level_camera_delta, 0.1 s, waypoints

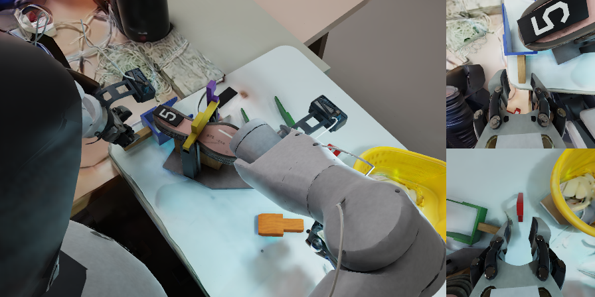R 193 875 531, 52 74 42, 63 1 -78, 40. L -200 873 602, 32 85 42, 60 16 -79, 44. Camera 986, 0 84 54, 100 0 0

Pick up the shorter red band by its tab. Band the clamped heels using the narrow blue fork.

R500500500500500500499 L500501500500499500501
